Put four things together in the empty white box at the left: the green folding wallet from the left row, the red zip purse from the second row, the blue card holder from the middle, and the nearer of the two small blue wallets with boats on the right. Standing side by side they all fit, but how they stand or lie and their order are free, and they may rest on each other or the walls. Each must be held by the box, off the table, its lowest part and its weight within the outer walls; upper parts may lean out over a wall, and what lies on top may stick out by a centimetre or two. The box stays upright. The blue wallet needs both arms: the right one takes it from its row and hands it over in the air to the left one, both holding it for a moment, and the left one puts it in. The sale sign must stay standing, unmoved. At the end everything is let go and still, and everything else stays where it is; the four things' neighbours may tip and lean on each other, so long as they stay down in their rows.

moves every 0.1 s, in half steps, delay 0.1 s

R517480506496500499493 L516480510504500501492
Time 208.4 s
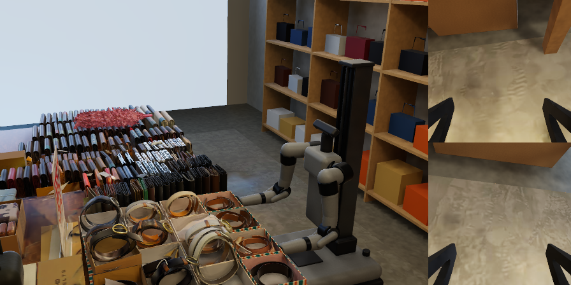C520 R482827780424564490468477592089e598777809 L527827650432564465469518593089e637777697

R536468513492500497493 L534466518508500503492
R554450521487500495483 L554452527510500501484
R570450531486500493488 L572452531513498500488
R575444528484498492482 L576444537515498501482
R576444524484498492488 L574442536515498501488
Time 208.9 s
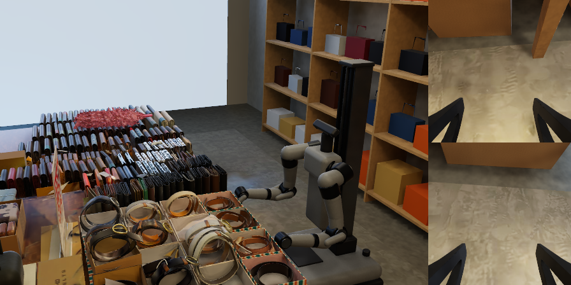C520 R494811784425564482468488594064e609780815 L538810656428562469467509594063e649780700

R575442522483500494482e561512513 L572442538515500501482
R574442519483498494488 L571442540515500501488e544512537
R547472510489498494494 L544472526509500499494e525508526
R516500501 L516502516
R506516496498500495500 L504514506
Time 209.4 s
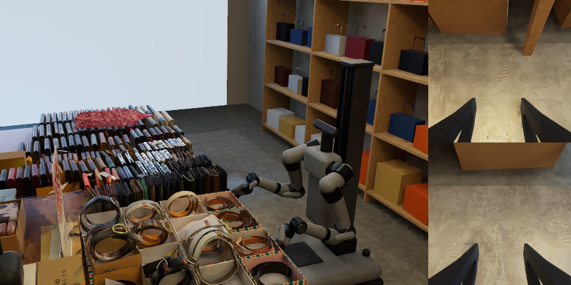C520 R506798788426563476468497595044e619782818 L551797661427562472466502594045e658783705

R503510497 L502510507
R503508497 L502510505
R503508499 L502510505
R503506499 L502508505
L501504504
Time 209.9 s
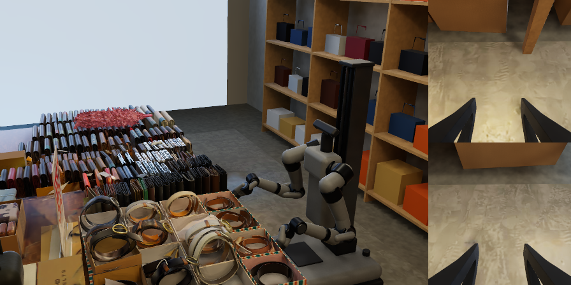C520 R507799788426563476468498595044e620782818 L551798661427563472466502594045e658783705

L501502504
hold
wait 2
R500486500e497484501 L500486500e503486499
R500472500e497470501 L500472500e503472499
R499458502e497460501 L500462500e502460501
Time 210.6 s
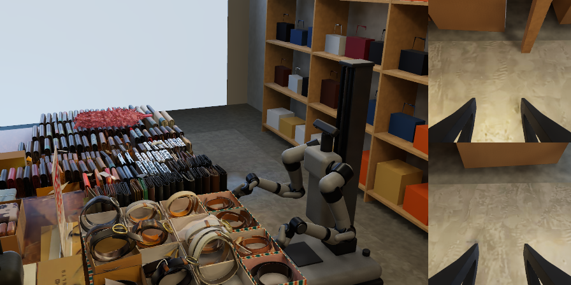C520 R507798788427564475468500595044e620780818 L551797662427563473466501594045e658781705

R499454504e497456501 L501456498e502458501
R499454502e499456502 L501456498e502456501
R499454502e499456502 L501456498e502456501
R499454504e500456500 L501456498e500456500
R499454502e499456502 L501456498e502456501
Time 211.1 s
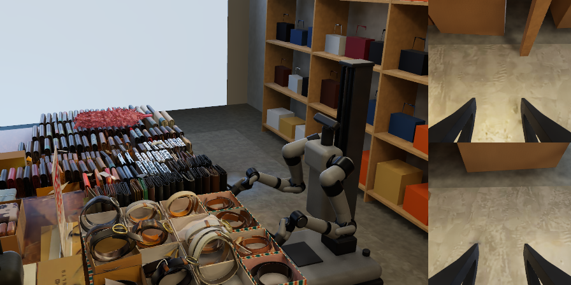C520 R507790787427564475467500595044e620772818 L551789662427563473466501594045e658773705

R499454504e499456502 L501456498e502456501
R499454504e499456502 L501456498e500456500
R499456504e500456500 L501456498e500456500
R499456504e500456500 L501456498e500456500
R499454504e499456502 L498456499e500456500
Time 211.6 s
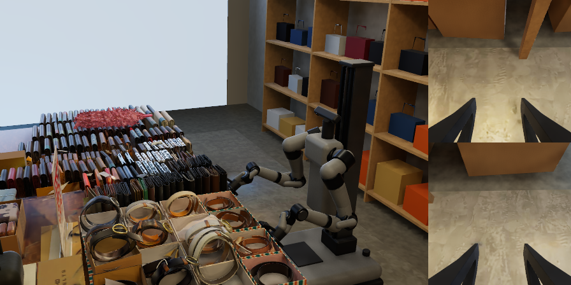C520 R507780787427564475467500595044e620763818 L551780662427563473466501594045e658764705

R499454504e499456502 L498456499e500456500
R499456504e499456502 L499454497e500456500
R499456504e499456502 L499452497e500456500
R499456504e499456502 L498454499e500456500
R499454504e500456500 L498454499e500456500
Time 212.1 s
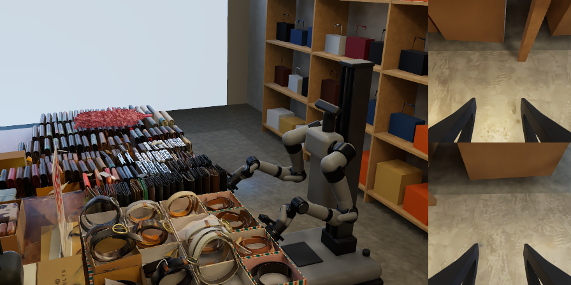C520 R507772787427564475467500595044e620754818 L551771662428564473466501594045e658755705

R499454504e499456502 L498454499e500456500
R499454504e499456502 L498454499e500456500
R499454504e500456500 L498454499e500456500
R499454504e499456502 L498454499e500456500
R499454504e497456501 L498454499e500456500
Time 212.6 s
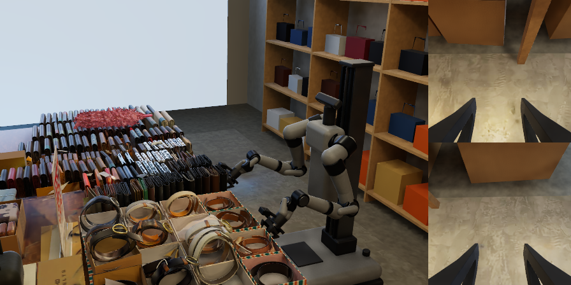C520 R507764787427564475467500595044e620746818 L551763662428564473466501594045e658747705

R499454504e498456499 L498454499e500456500
R499454504e497456501 L498454499e501456498
R499452504e497456501 L500454500e502456501
R497452503e497456501 L501454498e502456501
R499454502e497456501 L501454498e500456500
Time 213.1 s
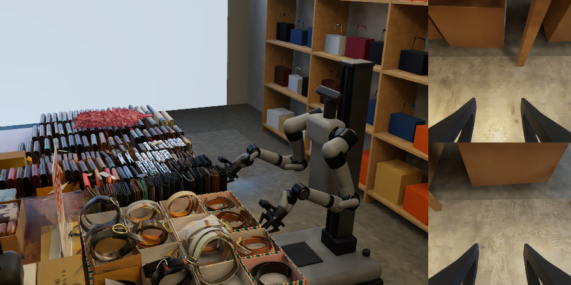C520 R507755787427564475467500595044e620737818 L551755662428564473466501594045e658738705

R499454504e500456500 L499454497e500456500
R499454502e498456499 L499454497e500456500
R499452504e497456501 L498454499e500456500
R499452504e497456501 L500454500e502456501
R499454504e498456499 L500454500e502456501
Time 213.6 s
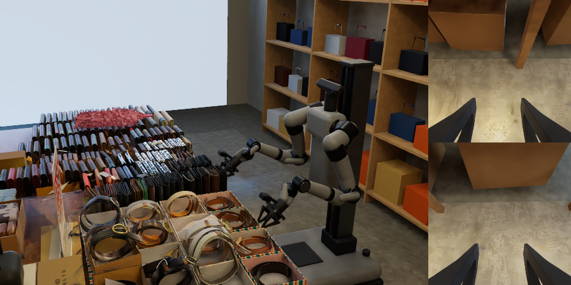C520 R507746787427564475467500595044e620729818 L551746662428564473466501594045e658730705

R499454504e498456499 L501454498e500456500
R497452503e497456501 L499452497e500456500
R499454504e497456501 L499452497e500456500
R499454504e500456500 L501454498e500456500
R499454504e498456499 L500454500e502456501
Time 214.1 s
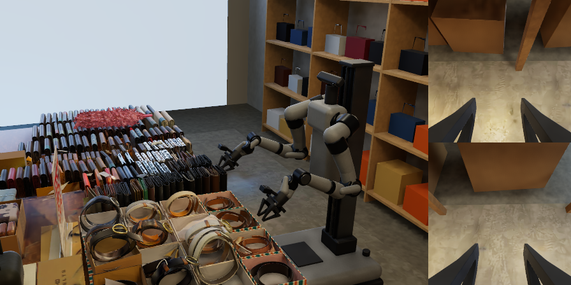C520 R507737787427564475467500595044e620719818 L551736662428564473466501594045e658720705

R499452504e497456501 L498454499e500456500
R499452504e497456501 L499452497e500456500
R499454504e498456499 L501454498e502456501
R499454504e498456499 L500454500e502456501
R497452503e497456501 L500454500e500456500
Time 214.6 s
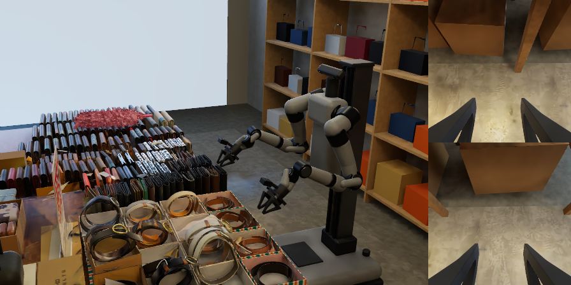C520 R507729787427564475467500595044e620711818 L551729662428564473466501594045e658712705

R497452503e497456501 L499454497e500456500
R499454504e500456500 L499454497e500456500
R501456504e500456500 L498454499e500456500
R499454504e500456500 L500454500e502456501
R499452504e497456501 L500454500e502456501
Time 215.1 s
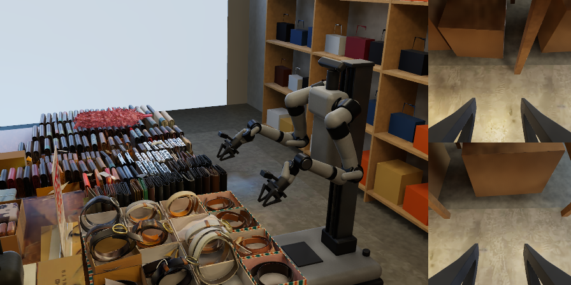C520 R507719787427564475467500595044e620702818 L551719662428564473466501594045e658702705

R499452504e497456501 L499454497e500456500
R499454504e498456499 L499454497e500456500
R499454504e498456499 L500454500e500456500
R499452504e497456501 L500454500e502456501
R499454504e497456501 L499452497e500456500
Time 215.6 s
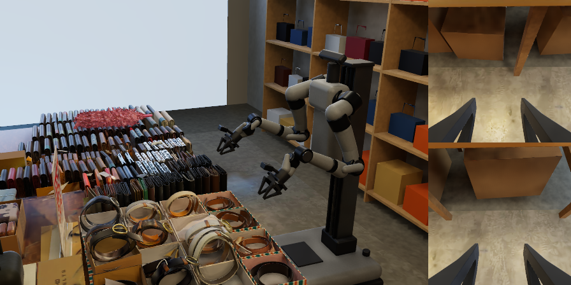C520 R507710787427564475467500595044e620693818 L551710662428564473466501594045e658694705

R499454504e498456499 L499452497e500456500
R497452503e497456501 L500454500e502456501
R497452503e497456501 L500454500e502456501
R499454504e500456500 L501454498e500456500
R499466504e500468500 L499466497e500468500
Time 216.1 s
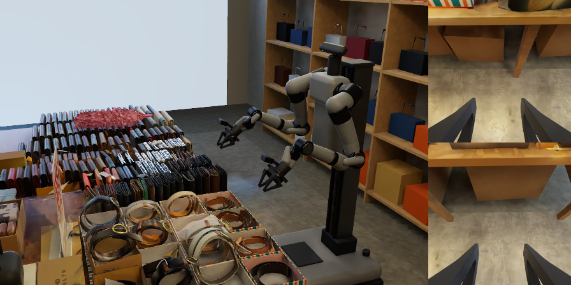C520 R507703787427564475467500595044e620685818 L551702662428564473466501594045e658686705

R499480504e500482500 L498480499e500482500
R499492504e500492500 L501490498e500492500
R499496504e500494500 L501494498e502496501
R499494504e500496500 L501494498e502496501
R499494504e500496500 L501496498e502496501
R501496504
R501498503
L501496498
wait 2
R500484500e497482501 L500484500e500484500
R500470500e497470501 L499470502e500470500
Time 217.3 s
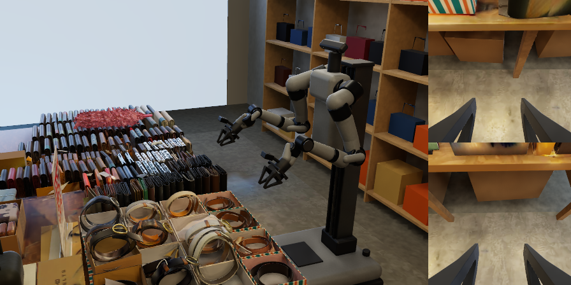C520 R507700788427564475467500594044e620681818 L551699662428564473466501594045e658682705

R500458500e497460501 L500460500e500460500
R500456500e498456499 L500458500e502456501
R500458500e498456499 L500456500e502456501
R500456500e498456499 L500456500e502456501
R500454500e498456499 L500456500e502456501
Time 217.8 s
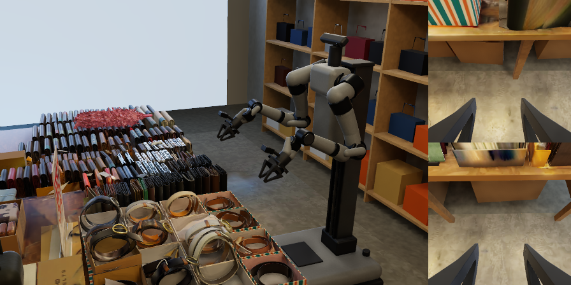C520 R507692788427564475467500595044e619674818 L551692662428564473466501594045e658675705

R498456499e498456499 L500456500e502456501
R498456499e498456499 L500456500e502456501
R500454500e498456499 L500456500e502456501
R500454500e500456500 L500456500e502456501
R500456500e498456499 L500456500e502456501
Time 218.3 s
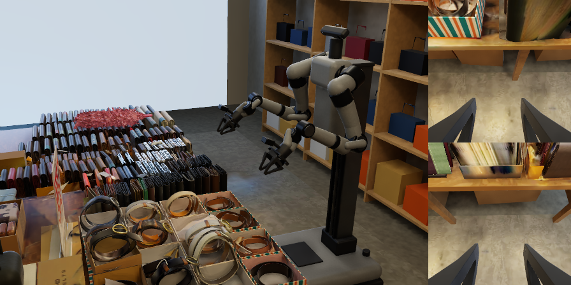C520 R507683788427564475467500595044e619665818 L551683662428564473466501594045e658667705

R498454499e498456499 L500456500e502456501
R498454499e498456499 L500458500e502456501
R498454499e498458499 L500458500e502458501
R500454500e498458499 L500456500e502458501
R500456500e500458500 L500456500e502456501
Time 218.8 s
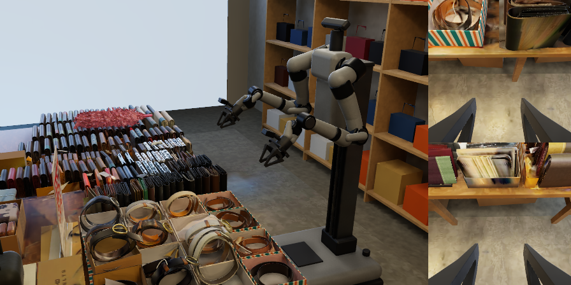C520 R507675788427564475467500595044e619657818 L551674662428564473466501594045e658658705

R500458500e498456499 L500456500e502456501
R500456500e498456499 L499456502e502456501
R499454497e498456499 L500456500e502456501
R499454497e498456499 L500456500e502456501
R500466500e498468499 L500468500e502468501
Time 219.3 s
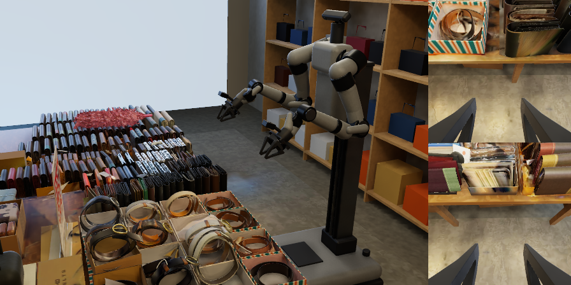C520 R507666788427564475467500595044e619649818 L551666662428564473466501594045e658650705

R499480502e500482500 L500482500e502482501
R500494500e500492500 L499494502e502492501
Re500496500 L499496502e502496501
Re500496500 Le502496501
Re500496500 Le502496501
hold
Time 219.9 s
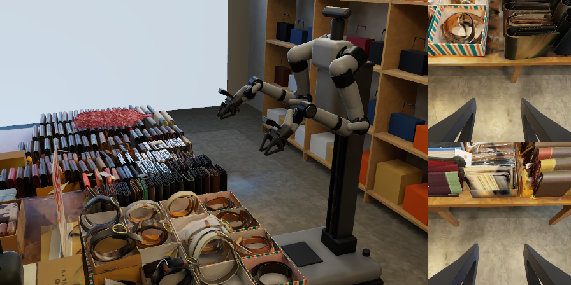C520 R507663788428564475467500594044e619645818 L551663663428564474466501594045e658646705

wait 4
B505499499
B510499499
B515498500
B518498500
B520498500
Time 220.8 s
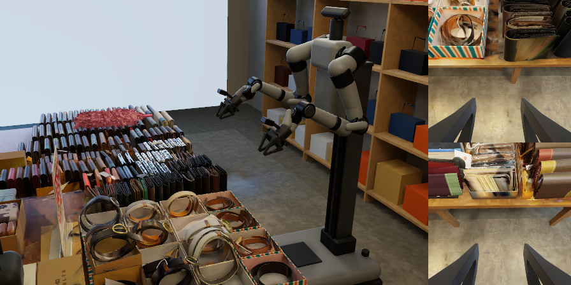C520 R505663787428564475467500595044e617645818 L548663662427564474467500594045e655646705

B520498500
B519497500
B519497499
B519497499
B519497500
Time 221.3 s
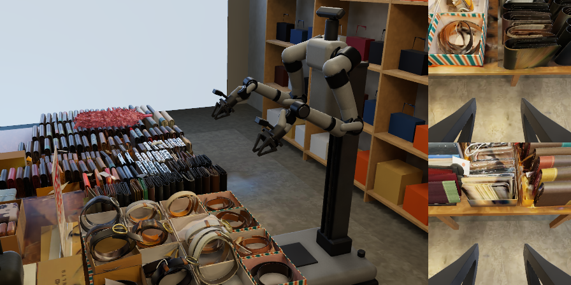C520 R499663785428564475467500595044e611645816 L542663660427564474467501594045e650646703

B519497500
B519497500
B519497500
B520498500
B520498500
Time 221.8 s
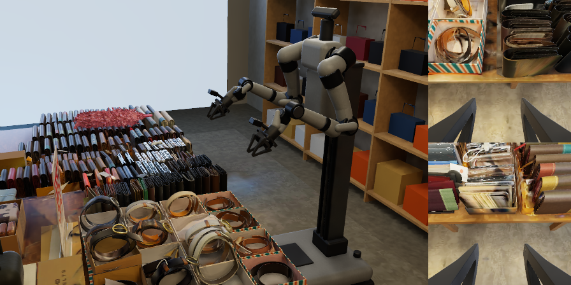C520 R493663784428564475467500595044e605645815 L536663659427564474466501594045e644646702

B520498499
B520497499
B519497500
B519497500
B519497500
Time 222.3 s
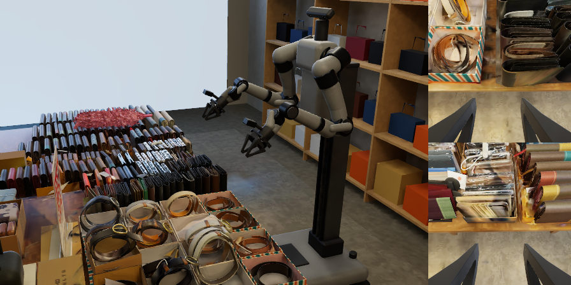C520 R487663782428564475467500595044e599645813 L530663657427564474466501594045e638646700

B519497500
B519497500
B519497500
B519497500
B519498499
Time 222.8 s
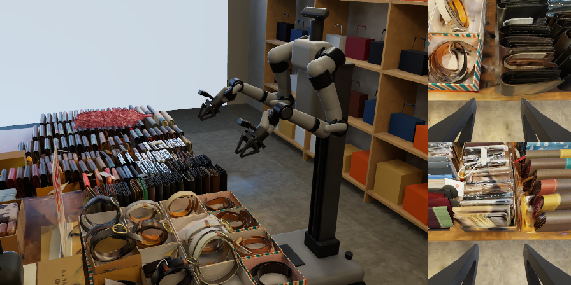C520 R481663781428564475467500595044e593645812 L524663656427564474466501594045e632646699

B519498499
B519498500
B520497500
B520497500
B520497499
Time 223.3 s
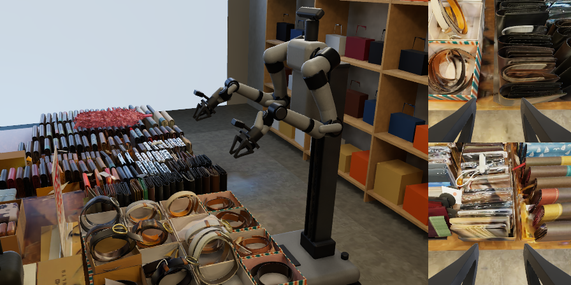C520 R475663780427564475467500595044e587645810 L518663655427564474467501594045e626646697

B519497499
B519497500
B519497500
B519497500
B519497499
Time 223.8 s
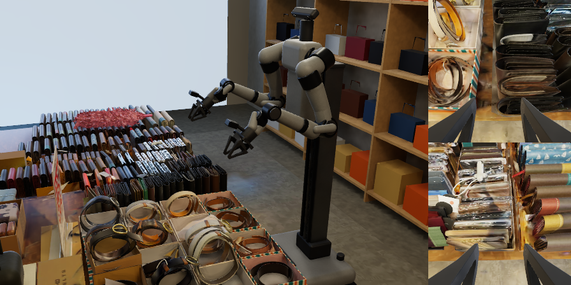C520 R470663778427564475467500595044e582645809 L513663653427564474467501594045e620646696

B519497499
B519498500
B519498500
B519498500
B519497500
